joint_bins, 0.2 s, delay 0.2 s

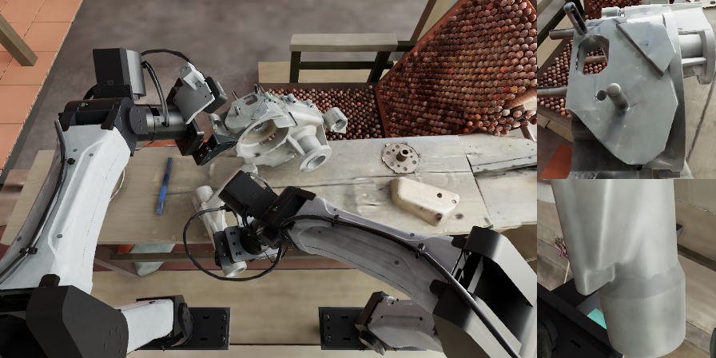R joints 53 84 50 -38 -22 38, 133 79 78, -12 46 -88, 29 -83 -48, 79. L joints 4 81 71 -44 44 54, 351 105 244, 47 -67 -57, -87 -48 -15, 98. Camera -7 6 696, 46 1 -89, 0 -100 -1

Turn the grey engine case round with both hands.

131 139 132 128 130 130 203 122 135 130 130 123 122 255
